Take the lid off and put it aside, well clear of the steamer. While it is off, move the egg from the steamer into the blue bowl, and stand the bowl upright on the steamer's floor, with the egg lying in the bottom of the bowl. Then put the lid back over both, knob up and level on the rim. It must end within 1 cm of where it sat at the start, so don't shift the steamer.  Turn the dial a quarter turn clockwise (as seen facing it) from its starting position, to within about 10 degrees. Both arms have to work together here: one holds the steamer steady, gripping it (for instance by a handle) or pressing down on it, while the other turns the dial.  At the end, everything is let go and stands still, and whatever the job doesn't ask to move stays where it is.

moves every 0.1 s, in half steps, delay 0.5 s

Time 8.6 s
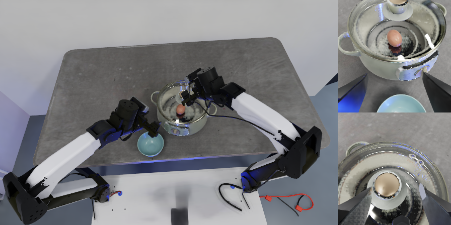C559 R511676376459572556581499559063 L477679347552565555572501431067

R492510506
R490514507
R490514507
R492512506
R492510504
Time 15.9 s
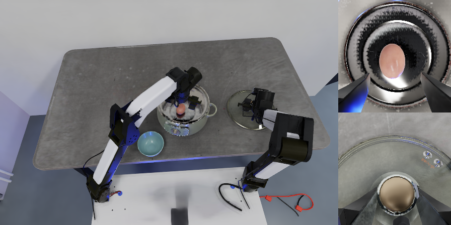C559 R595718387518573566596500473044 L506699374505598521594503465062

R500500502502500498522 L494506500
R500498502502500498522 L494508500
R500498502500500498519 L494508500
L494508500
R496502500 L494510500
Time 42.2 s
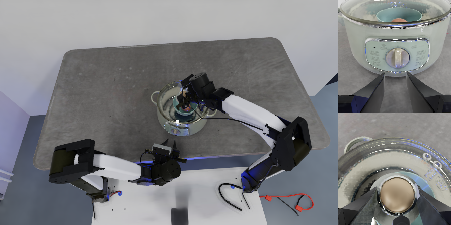C559 R506685379457571556579499562060 L494704334526535590596502472026

R506492492
R511482487
R517472479
R519470477
R517476479
R513480483
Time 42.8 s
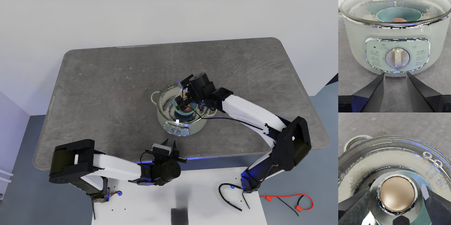C559 R506685379458572555579499562064 L494704334526535590596502472026

R511484487
R509488490
R507488490
R507488490
R509486490
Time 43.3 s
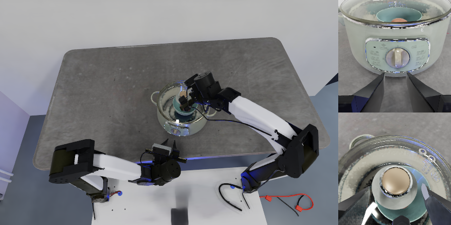C559 R510679374458572555579499562064 L494704334526535590596502472026

R509486490
R504490492
R502496496
hold
hold
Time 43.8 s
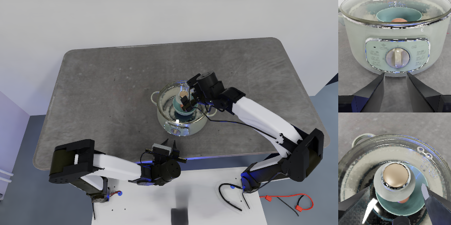C559 R511677372458572555579499562064 L494704334526535590596502472026

hold
R504498498498502504500
R506500498498502506500
R512502497495506512500
R516504495493510516500
R524504493489514523495
R531504492486518527495
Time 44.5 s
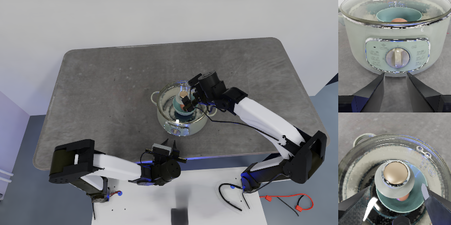C559 R512676372458572555579499562064 L494704334526535590596502472026

R535506490484520531492
R537506488482522535494
R539506488482524537492
R539506488482524537495
R539506490482522537493
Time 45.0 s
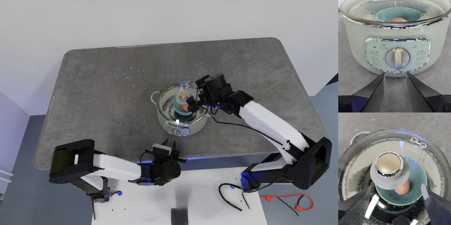C559 R518678370454571554583513554060 L494704334526535590596502472026

R539506490482522537495
R537506488484522537493
R537506488484522535495
R535508490484522535493
R533510490482522537495
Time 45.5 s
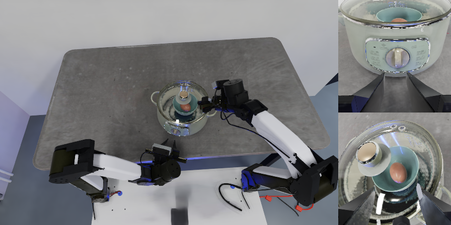C559 R528681367447565554585541533049 L494704334526535590596502472026

R529512492482522537500
R525514491484522535500
R518518493484522535500
R516520495484522535500
R514522497484522535500
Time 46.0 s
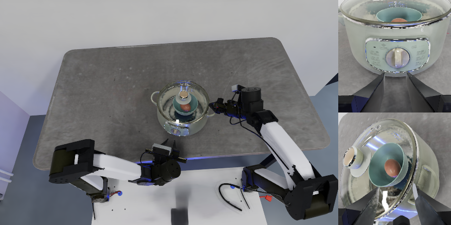C559 R538684364441558557574566509039 L494704334526535590596502472026

R514522497486522535500
R510520497486522533500
R508518498488520529500
R497518512491516524500
R487522523493512520500
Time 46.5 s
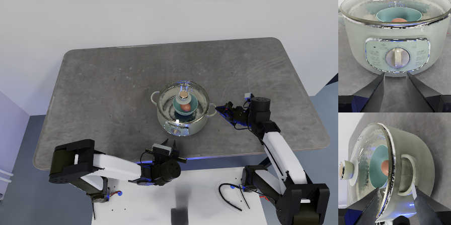C559 R544691362438550560553583485039 L494704334526535590596502472026

R478518531497508512500 L504504508502500500500
R476514535502506508500 L507508516504500498500
R482504527504504504500 L514514531508500498500
R491500518504504502500 L522518541508502496500
R497496510504502500495 L520514539506504496500
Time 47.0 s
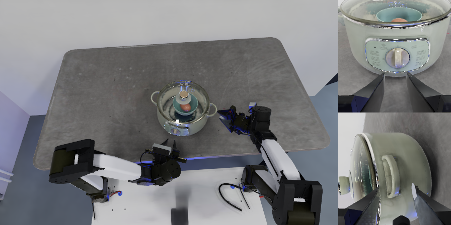C559 R544698363437545564532589468039 L494704334526535590596502472026

R500498506504502500495 L518506531504504496500
R500498502502500500490 L513502519
R500496502502500500490 L511502513
R500496502502500500490 L508500504498502498495
R500498500500500500490 L506500502498502500495
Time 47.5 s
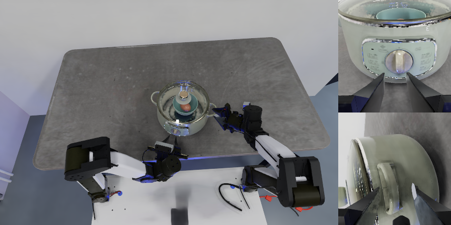C559 R541701368437543565528590467037 L496708341525531592596503473026

R500498500500500500490 L504502500498502500490
R500500500500500500490 L504500500500502500490
R500500500500500500492 L504500500500502500491
R500502498500500500494 L502500500500500500493
R500502498500500500495 L500500500500500500494
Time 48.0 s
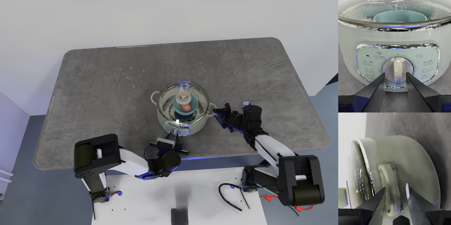C559 R541701368437542565527591468021 L497708344525530592596503473023

R500502498500500500495 L500500500500500500495
R500502498500500500505 L500500500500500500505
L502500500505506516500
L500500500510512533500
L502500500519522563500
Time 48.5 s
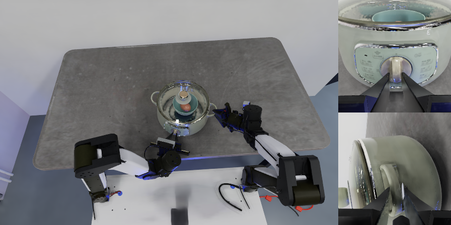C559 R540700368437542566528591469014 L498708344526530592596502472015

L502500500523528583500
L502500500529532600500
L504500500530536606500
L504502500530536610500
L506502500528538610500
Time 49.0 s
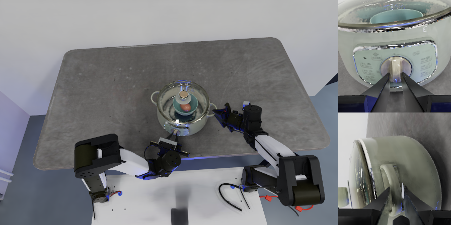C559 R540700368437541566528591469014 L497708344526529592592522467014

L506502500525534599500
L504504500523530587500
L506504498516524565500
L506504498511518547500
L506506498505512526514
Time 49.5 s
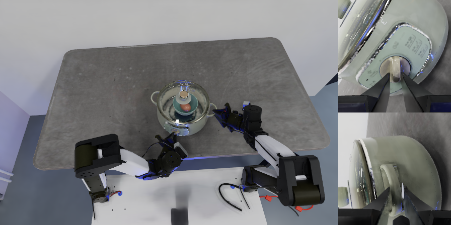C559 R540700368437541566528591469014 L496708344525529593537585464014

L504506500499508512514
L504506500498504504509
L504502500
L504500500
L504500500
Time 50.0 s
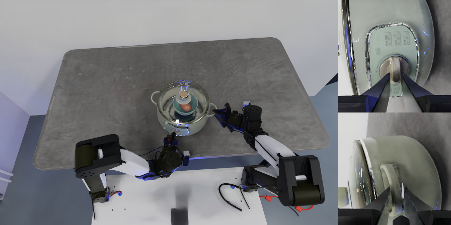C559 R540700368437541566528591469014 L496707344525529593489596474017

R500502500498500500523 L502498494
R500500500498500500523 L503496488
R500496502502500500515 L497488476
R500486508508500500500 L492480467
R504482506508500500500 L490470465
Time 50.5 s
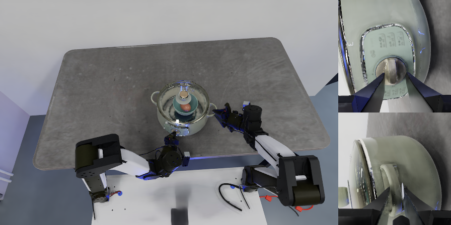C559 R540700368437541566528591469014 L496708344525530592486595473026

R506478502510500499500 L490466465
R514470493508500498500 L491472475
R519464487508498498500 L495480484
R515470491508498500500 L498490492
R510472493506498498500 L502494496
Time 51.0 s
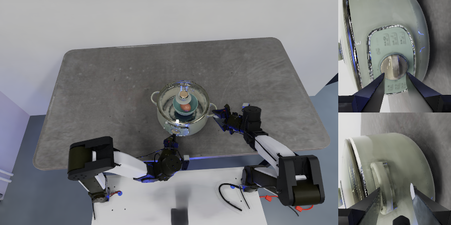C559 R541703366437545564527589464035 L495704339526530592486595473026

R510470495506498498500 L502496500
R508468496508498498500 L504496500
R506474498508498498500 L504496500
R506474500508498498500 L504496500
R506476502508500498500 L504496500
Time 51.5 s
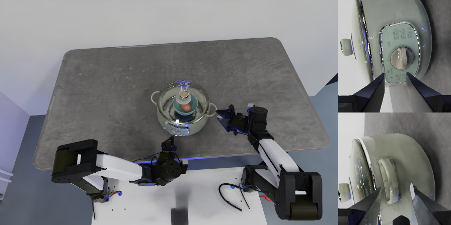C559 R544698363438544564527590465035 L493701335526530592485595473026

R506476502508500498500 L504496500
R506474502508498498500 L502496500
R506474502510498499500
R502480504510498499500
R500484506508498498500
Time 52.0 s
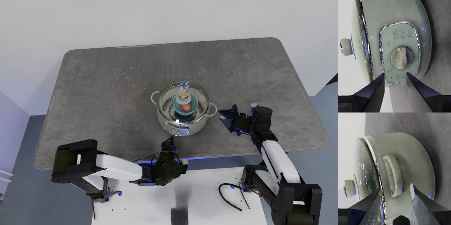C559 R546695361437544564527590464035 L494700335526530592485595473026

R500484508508498498500
R500484508510498499500
R502484508510500499500
R502484508510500499500
R501482510510500499500
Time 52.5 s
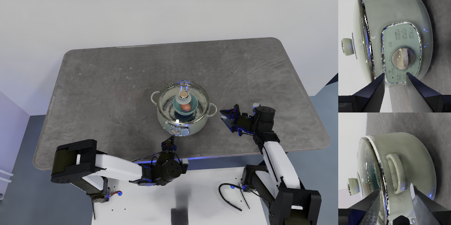C559 R547694360437544564527590464035 L494700335526530592486595473026

R501484510510500499500
R501484510510500499500
R501482510510500499500
R501482510510500499500
R501482510508500498500
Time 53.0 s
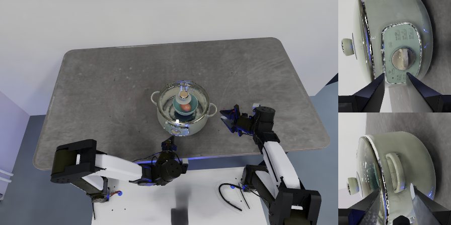C559 R547694360437544564527590464035 L494700335526530592486595473026

R501482510508500498500
R501484510508500498500
R502486508508500498500
R502486508510500499500
R502486508510500499500
R501484510510500499500
R501482510510500499500
R501482510510500499500
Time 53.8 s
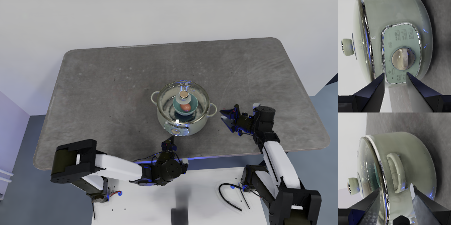C559 R547693360437544564527590464035 L494700335526530592486595473026

R501482510510500499500
R501482510510500499500
R501482510510500499500
R501482510510500499500
R502486508506500498500
R500492504
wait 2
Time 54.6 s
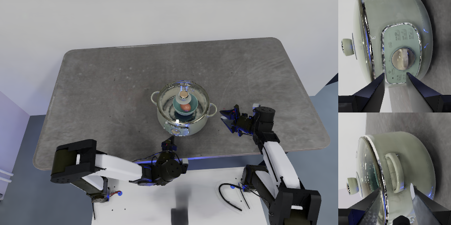C559 R547693360437544564527590465035 L494700335526530592486595473026

hold
hold
hold
hold
hold
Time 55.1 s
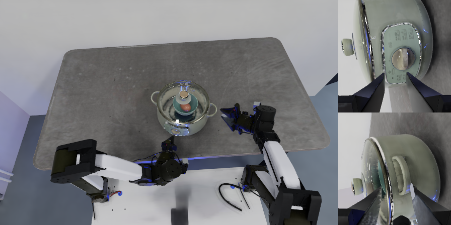C559 R547691361437542566527591468035 L494700335526530592486595473026

done
